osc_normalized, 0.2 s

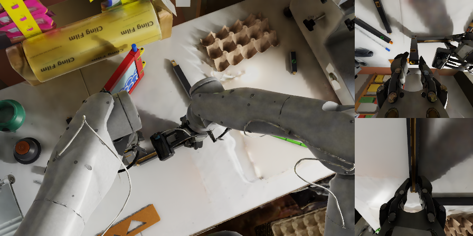R 440 -123 13, -1 26 -97, 100 5 0, 19. L 440 33 157, 1 0 -100, 3 -100 0, 24. Camera 200 2 1063, 28 -12 -95, -39 -92 0

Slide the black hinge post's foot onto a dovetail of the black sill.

[0.000, 0.000, 0.000, 0.000, 0.000, 0.000, 0.93, -0.017, -0.002, 0.000, 0.000, 0.000, 0.000, 0.86]
